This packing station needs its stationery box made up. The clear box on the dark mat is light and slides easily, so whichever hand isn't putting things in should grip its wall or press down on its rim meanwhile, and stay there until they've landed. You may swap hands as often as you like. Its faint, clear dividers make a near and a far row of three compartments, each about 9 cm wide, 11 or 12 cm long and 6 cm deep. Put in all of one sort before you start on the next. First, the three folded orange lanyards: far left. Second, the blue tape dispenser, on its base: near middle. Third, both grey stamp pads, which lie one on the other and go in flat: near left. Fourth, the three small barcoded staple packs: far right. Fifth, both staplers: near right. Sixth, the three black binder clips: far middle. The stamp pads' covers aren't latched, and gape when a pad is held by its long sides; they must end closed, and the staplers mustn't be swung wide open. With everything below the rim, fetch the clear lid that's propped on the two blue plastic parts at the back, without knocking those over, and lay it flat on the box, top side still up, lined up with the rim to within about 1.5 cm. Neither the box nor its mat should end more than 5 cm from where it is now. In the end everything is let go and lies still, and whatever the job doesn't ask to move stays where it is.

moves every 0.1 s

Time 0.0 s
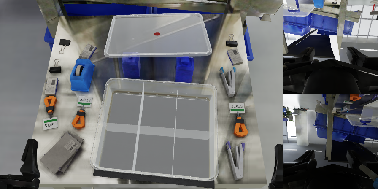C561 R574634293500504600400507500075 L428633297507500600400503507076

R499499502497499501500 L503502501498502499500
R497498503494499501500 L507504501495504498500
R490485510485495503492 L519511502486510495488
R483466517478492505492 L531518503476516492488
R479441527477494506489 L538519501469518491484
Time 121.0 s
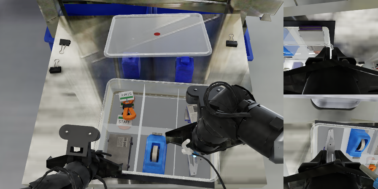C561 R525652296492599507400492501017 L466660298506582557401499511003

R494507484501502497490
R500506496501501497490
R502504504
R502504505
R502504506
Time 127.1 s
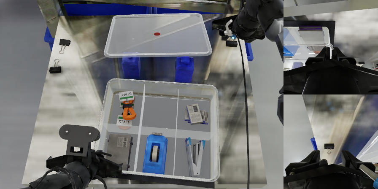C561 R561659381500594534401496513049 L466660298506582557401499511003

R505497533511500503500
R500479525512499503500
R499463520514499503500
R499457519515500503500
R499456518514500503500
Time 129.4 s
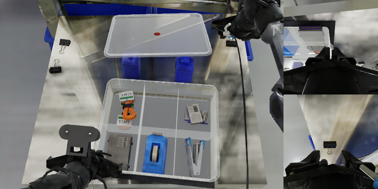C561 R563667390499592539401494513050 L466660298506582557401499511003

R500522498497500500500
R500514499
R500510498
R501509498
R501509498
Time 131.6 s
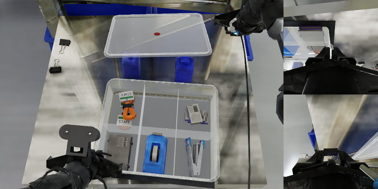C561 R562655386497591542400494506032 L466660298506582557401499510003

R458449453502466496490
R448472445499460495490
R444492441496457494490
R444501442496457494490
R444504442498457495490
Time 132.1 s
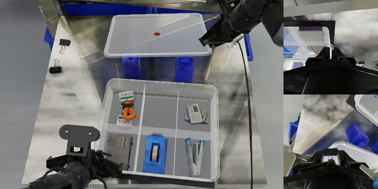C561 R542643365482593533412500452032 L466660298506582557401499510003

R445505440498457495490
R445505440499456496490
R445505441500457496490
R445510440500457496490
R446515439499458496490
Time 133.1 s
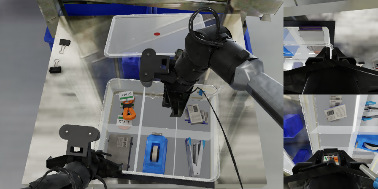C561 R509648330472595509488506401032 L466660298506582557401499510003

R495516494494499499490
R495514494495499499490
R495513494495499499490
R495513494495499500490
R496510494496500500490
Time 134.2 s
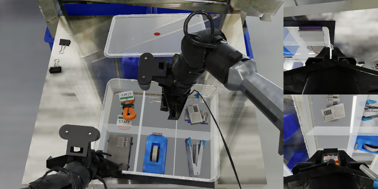C561 R508652329472596505489502401032 L466660298506582557401499510003

hold
hold
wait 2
R500506500
R500512501
R499526502499500499490
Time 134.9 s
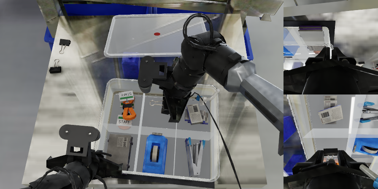C561 R509655328473596503489500401032 L466660298506582557401499510003

R498536504
R498540505
R498538505
R498525505
R498514505
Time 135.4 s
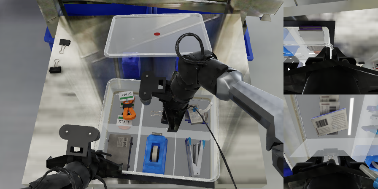C561 R509669327474597501488498401032 L466660298506582557401499510003

R498505504
R498501504
R499500503
R499500503
R499500503
R499500503
R499500502
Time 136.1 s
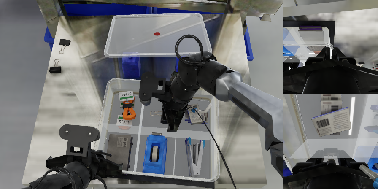C561 R508670328473596503488500401032 L466660298506582557401499510003

hold
hold
hold
hold
R501491500500500500514
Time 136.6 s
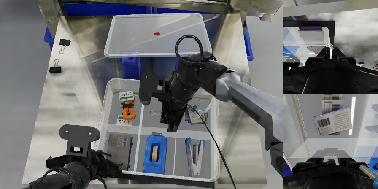C561 R508670328473596503489500401033 L466660298506582557401499510003

R501482500500500500506
R501461498
R502440498500501500500
R508446493501511502500
R515461486501519504500
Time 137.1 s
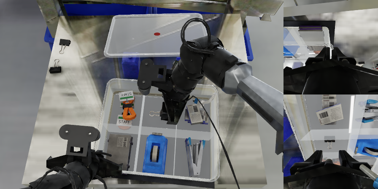C561 R508657328472596503487499401038 L466660298506582557401499510003

R522481479501530506500
R526493476502537508500
R527497476504542509500 L500499500
R527497477505543510500 L500497500
R526497478506543509490 L499482500500500500526
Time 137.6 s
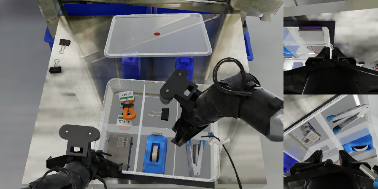C561 R519653313470593522437498423035 L466660298505582557401499510007

R526498479507543509490 L499468500500500500526
R526499479509543507495 L497471501500500500517
R527499480510543506500 L494484502
R527498481511543505500 L483495521497499501500
R527498482511542504500 L474499539496498500500
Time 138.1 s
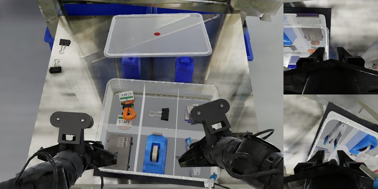C561 R530653300485588545404497473028 L462651302502583556400498506027

R527499484510539502500 L467499555495498500500
R527500486510535499500 L468500563494500499500
R520499495509524497500 L467500568494500498509
R514498503508514496500 L467499570495500497509
R509498509507505495500 L467497571496499496518
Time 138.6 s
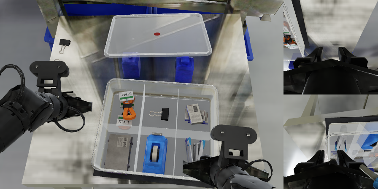C561 R535653291500585552401493512028 L446652329496589545400496500039

R507498511506501493500 L467495572498499496514
R507498512506500492500 L467494572498498496507
R507498512506499492500 L465493571498497496500
R506498512506499493500 L467497568498496496500
R505498510505499493500 L469501564499496496500
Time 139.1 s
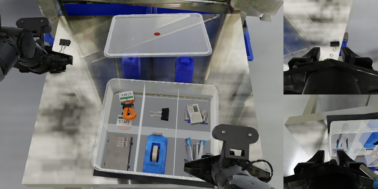C561 R537652293503584555401495512028 L430655358494594535400496495049

R504499508503499495500 L480510547501497496500
R502499505502499497500 L489515531503499496500
R500499503 L499505517505500496500
L504492513508500496500
L506481512510500496500
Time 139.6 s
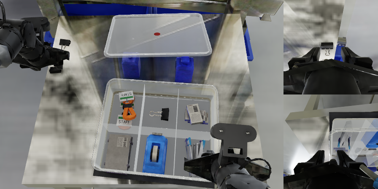C561 R537652294505582556401499511028 L424666366493596528400495493049

L506478512510500496500
L507478511510500496500
L506478510509500496500
L506478510509499496500
L506478510509499496500
L505480509508500497500
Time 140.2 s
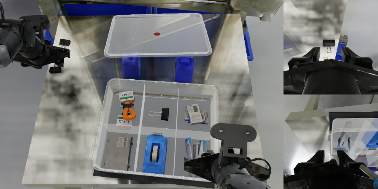C561 R537652294505582556401499511028 L425665367496595531400498493049

L503483506507500498500
L501489503504500499500
L500495501
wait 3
R500502500 L500507499
R500503500 L500513499
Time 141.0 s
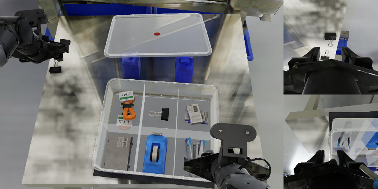C561 R537652294505582556401499511028 L426661369497593536400500493049

R500511500 L500525500
R500518500 L500534500
R500523500 L500534501
R501523499 L500531500
R501517499 L500521500
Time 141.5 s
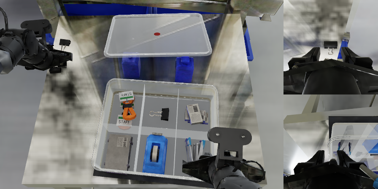C561 R537658295505582557401499511028 L426670369497593537400500493049

R501511499 L500514500
R502506498 L500510499
R502505498 L500508499
R503504498 L500508498
R503504498 L500508498
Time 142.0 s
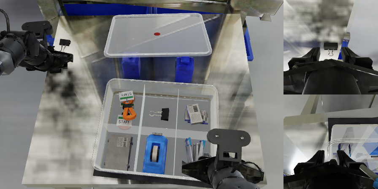C561 R537660295505582557401499511028 L426671369497593537400500493049

R502503498 L500507498
R501502499 L500505499
R500501499500501500484 L500502500
R500500500500500500484
R501500500500500500480 L500500500500500500470
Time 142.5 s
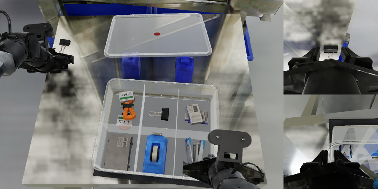C561 R537660294505582557401498512007 L426673368497593536400500493043

R501500500500500500487 L500499500500500500470
L499499500500500500484
L500499500500500500489
L500499500500500500489
L500499500500500500489
L500491500
L500482500
L503459498500502500490
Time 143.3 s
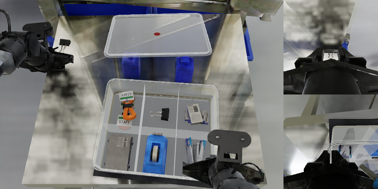C561 R537660294505582557401499511003 L426672368497594535400500493032

L505439496501503500490
L523429487501515501490
L541430478501526501490
L559453470501537501490
L569474467501542501490
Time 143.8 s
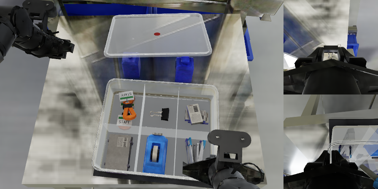C561 R537660294505582557401499511003 L435649364503593536401498515032

L572490466501544501490
L572498465500544501490
L572500464500544500490
L572499464501544499490
L572498463500545499490
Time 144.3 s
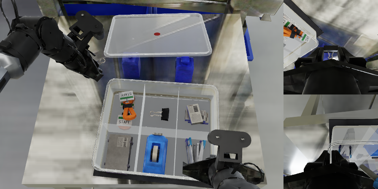C561 R537660294505582557401499511003 L464647349524593529432494574032

L572498462500545499490
L572498461500545498490
L572498462500544498490
L570507463498543498490
L567516464497541498490
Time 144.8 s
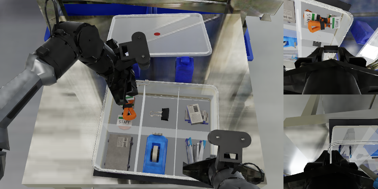C561 R537660294505582557401499511003 L491647335536592513488491599032

L550520471497530498490
L535520478496520497490
L520512486496510497490
L513505491497505497490
L509501493497502497490
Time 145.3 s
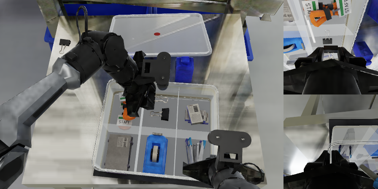C561 R537660294505582557401499511003 L500653330538592504510491599032

L509500493496501497490
L509500492496501497490
L508500492496501497490
L507500493497501497490
L504500495498501498490
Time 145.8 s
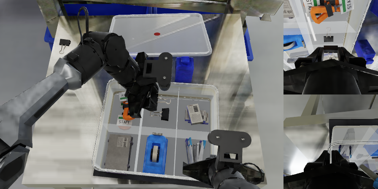C561 R537660294505582557401499511003 L502653329540592502510493599032

L502500496
L500501497
L499501498
L499501498
L499501498
L499501499
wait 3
L500506500499500501490
L500512500498500502490
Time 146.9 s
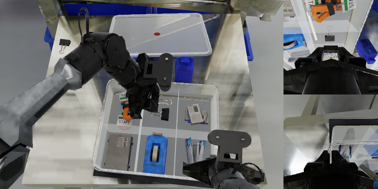C561 R537660294505582557401499511003 L502653328540591501511494599032

L500526500496500504490
L500537500494500505490
L501537501496499504490
L501533503
L501519504
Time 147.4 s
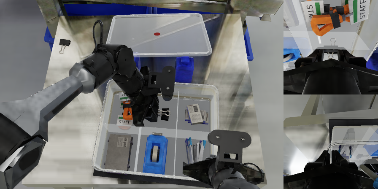C561 R537660294505582557401499511003 L501666327535593494511502599032

L501509504
L501502503
L501500502
L501499502
L501499502
L501499502
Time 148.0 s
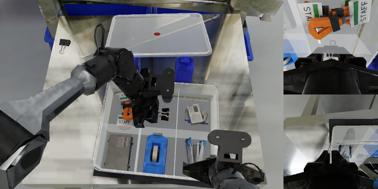C561 R537660294505582557401499511003 L502668328535593495510501599032

L501499502
hold
hold
hold
L500492500501501499514
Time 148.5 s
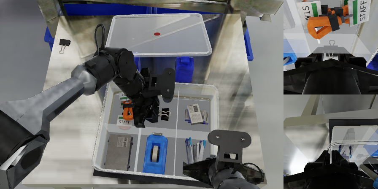C561 R537660294505582557401499511003 L502668328536593496510500599033

L500484500502500499506
L499462500504500497500
L498442500505499495500
L484434512506491494500
L470435524506483494500
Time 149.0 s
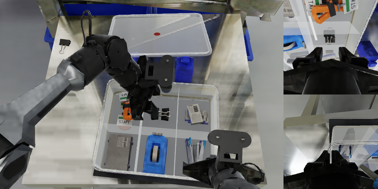C561 R537660294505582557401499511003 L501653329541591502507494600038

L451457540502473496500
L440475550500466498500
L434489555498463499500
L433493556498462500500
L434495557498462499512
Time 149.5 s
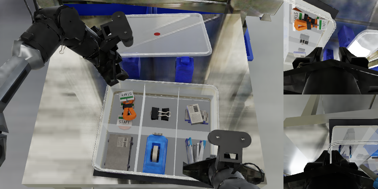C561 R537660294505582557401499511003 L479644349539590520462496592040

L435498557498462499512
L433499557499461499507
L432498557500461499500
L430504557500461499500
L430510557500461500500
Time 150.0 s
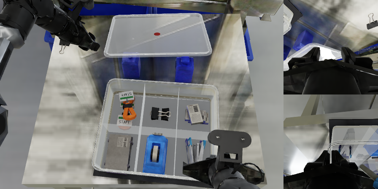C561 R537660294505582557401499511003 L457645371527590533423500564050

L429526556499461500500
L429539555499461501500
L438540547500467501500
L448535540502473502500
L465514527504483503500
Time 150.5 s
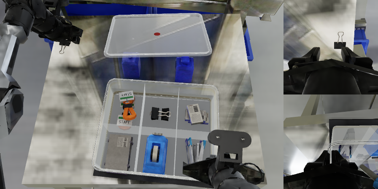C561 R537660294505582557401499511003 L434667391510593534402503519050

L478496518506490503500
L485484512507495503500
L487480510507497503500
L488480509507498504500
L489481509507498504500
L489481509507498504500
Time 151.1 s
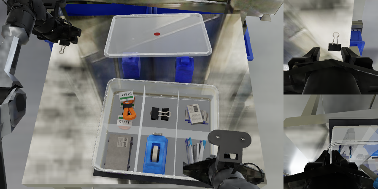C561 R537660294505582557401499511003 L432669393507593536401502514050

L491483507506499503500
L494485505505499502500
L496488503503500501500
L497494502
L498499500
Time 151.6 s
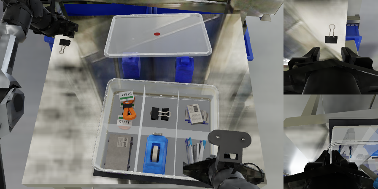C561 R537660294505582557401499511003 L430664395505591541401500513050

L499502499
L500503498
L501502498
L501503498
L501502498
L501502499
L500502499
hold
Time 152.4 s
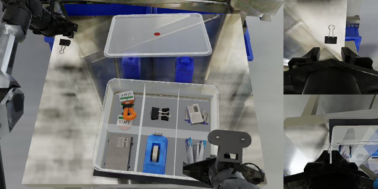C561 R537660294505582557401499511003 L430664395505591540401500513050

hold
hold
L500506501500503500500
L501512502501506500500
L500520503501506500500
L501527503501504499500
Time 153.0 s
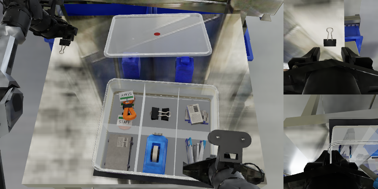C561 R537660294505582557401499511003 L429667394506592540402498518050

L502522504
L502517503
L502510502
L502506502
L502504502
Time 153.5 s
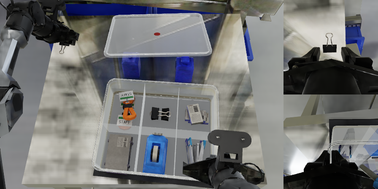C561 R537660294505582557401499511003 L429672395506591540402498520050

L502503502
L502503502
L502503502
L502503501
L501504500
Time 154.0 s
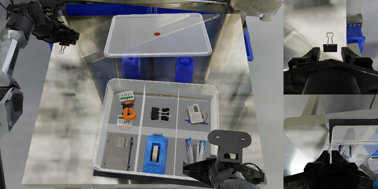C561 R537660294505582557401499511003 L430672395507591541402499520050

L500503500500500500470
L500501500500500500470
L500500500500500500484
L500500500500500500489
L500500500500500500489
L500500500500500500489
L500491500
L500483499
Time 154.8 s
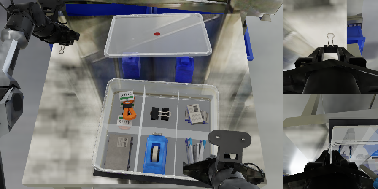C561 R537660294505582557401499511003 L430673395508591541402499520032

L503462497502500500490
L505444494503500500490
L521431482504499499490
L535424471505499499490
L553443459501498500490
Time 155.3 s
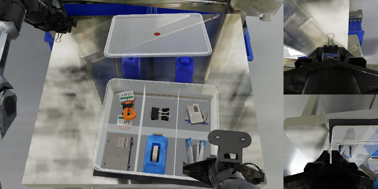C561 R537660294505582557401499511003 L436651390509589545402500519032

L563467452497499501490
L566488448495498501490
L565499447495498501490
L563500450497497501490
L562499453500497501490
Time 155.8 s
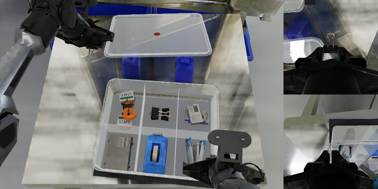C561 R537660294505582557401499511003 L461646369509592539402502517032

L561498453501496502490
L561499453501497502490
L561500453501497502490
L560501453501497502490
L558510454501496503490
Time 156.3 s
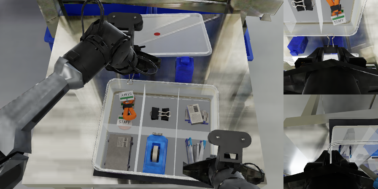C561 R537660294505582557401499511003 L491645346509591540401504514032

L556518454500496504490
L541526463500497504490
L528533474500497505490
L511528489500498506490
L501519499501499506490
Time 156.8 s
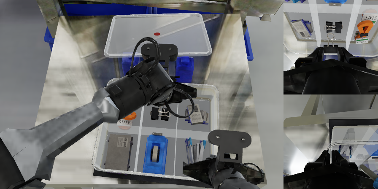C561 R537660294505582557401499511003 L507651331509592539401505511032

L496511503502500506490
L495509504502500506490
L494508504502500506490
L494508504502500506490
L496507503501500505490
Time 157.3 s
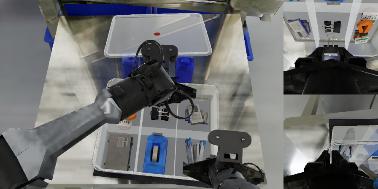C561 R537660294505582557401499511003 L506652332506591541401502510032

L497506501500500504490
L498503500
hold
L499499499
L499498500
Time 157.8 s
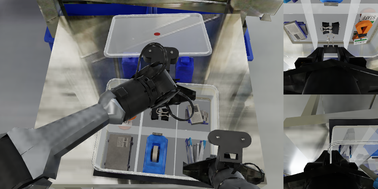C561 R537660294505582557401499511003 L505654332504591540401500511032

hold
hold
hold
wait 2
L500506500
L500512500
